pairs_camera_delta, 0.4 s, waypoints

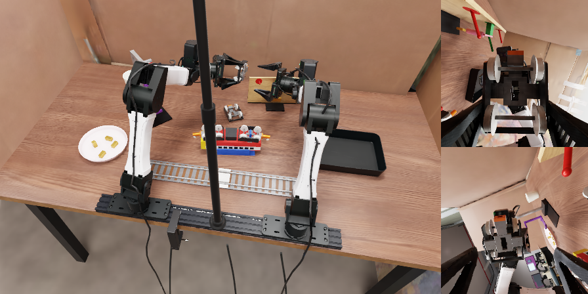R 145 -257 1169, -90 -27 35, -8 88 47, 84. L 67 -275 1149, 99 2 16, 11 -81 -58, 65. Camera 919, 0 -66 -75

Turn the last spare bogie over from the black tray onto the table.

R: position x=+27 y=-15 z=-15 rotation rx=+15.7 ry=+18.6 rz=-10.5 grip=-40 | L: position x=-22 y=+3 z=+5 rotation rx=+2.9 ry=-12.0 rz=+4.4 grip=-41
